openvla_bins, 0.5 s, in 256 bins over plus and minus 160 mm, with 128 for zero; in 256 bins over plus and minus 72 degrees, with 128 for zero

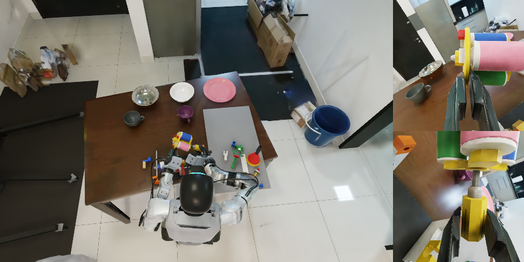R 12 90 1200, -40 -62 68, 44 -78 -45, 27. L -111 87 1145, 20 -88 42, 89 34 29, 6. Camera 1235, 0 -51 -86

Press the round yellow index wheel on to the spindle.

127 128 127 128 127 128 50 130 129 128 127 128 128 0
